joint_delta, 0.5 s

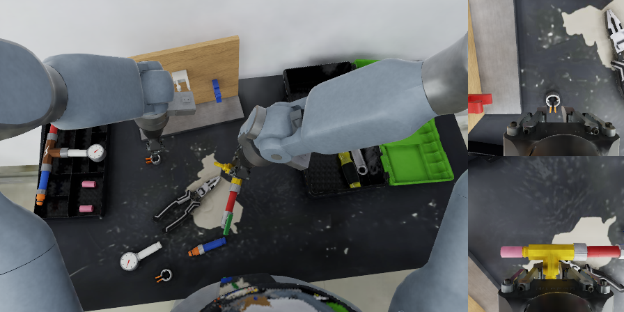R joints -119 -70 66 115 -68 24 -4, 378 -13 99, 11 29 -95, -93 38 1, 24. L joints 118 83 -50 -93 -83 32 31, 463 181 73, -2 18 -98, -100 -10 0, 25. Camera 111 15 940, 34 -4 -94, -12 -99 0

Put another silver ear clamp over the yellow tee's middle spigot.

R500500500500500500500476 L549498506517499493465516
